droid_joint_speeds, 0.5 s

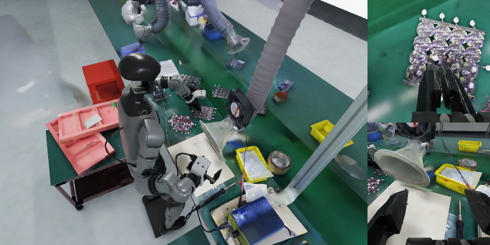R joints 15 -17 -71 -39 24 48 80, 171 -279 162, 89 39 -25, 39 -92 -3, 80. L joints -50 52 -33 1 -69 63 12, 352 131 16, 52 -28 -81, -46 -89 1, 6. Camera -109 -632 892, 28 60 -74, 90 -43 0

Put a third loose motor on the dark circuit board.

[0.00, 0.00, 0.00, 0.00, 0.00, 0.00, 0.00, 0.00, -0.01, 0.00, 0.00, 0.00, 0.00, 0.00, 0.02, 0.79]
